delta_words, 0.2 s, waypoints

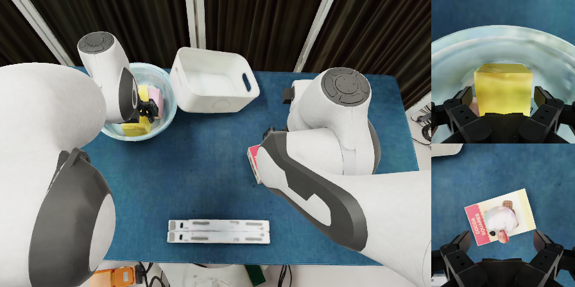R 189 693 286, 0 99 13, 100 0 -1, 85. L -228 798 405, 0 100 -1, -100 0 -3, 85. Camera 859, 1 92 38, 100 -1 0

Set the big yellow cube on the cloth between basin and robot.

R right 0 tipaway 0 close 1 L down 9 near 2 tipaway 0
